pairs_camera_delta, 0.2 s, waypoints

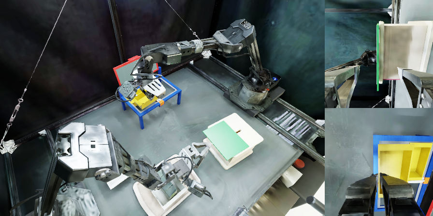R -50 -41 721, -3 58 81, -67 -61 42, 2. L 154 147 625, 86 -38 32, 1 65 76, 62. Camera 681, 0 -65 -76

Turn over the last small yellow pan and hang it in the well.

R: position x=-8 y=-5 z=+8 rotation rx=+1.0 ry=+2.0 rz=-0.5 grip=-2 | L: position x=+1 y=+2 z=-1 rotation rx=+0.0 ry=+0.1 rz=+0.0 grip=+1
